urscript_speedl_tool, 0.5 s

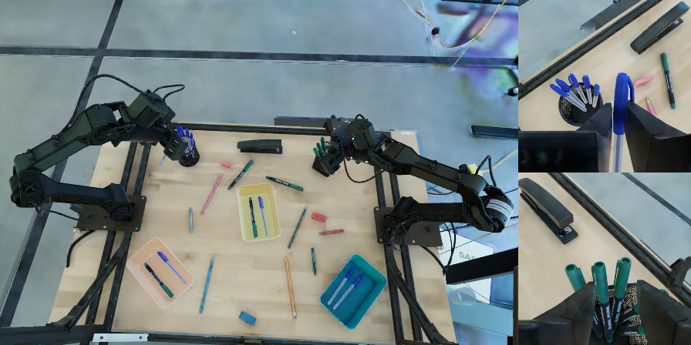R 246 872 509, -42 69 59, 72 -15 68, 27. L -239 762 476, 37 82 45, 75 2 -66, 8. Camera 1039, 1 91 42, 100 -1 0

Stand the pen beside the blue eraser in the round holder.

speedl(in_tool([0.028, -0.033, 0.008, 0.08, -0.07, -0.30]), a=5) # right
rq_move(168) # right
speedl(in_tool([0.000, 0.000, -0.001, 0.00, 0.01, 0.01]), a=5) # left
rq_move(255) # left
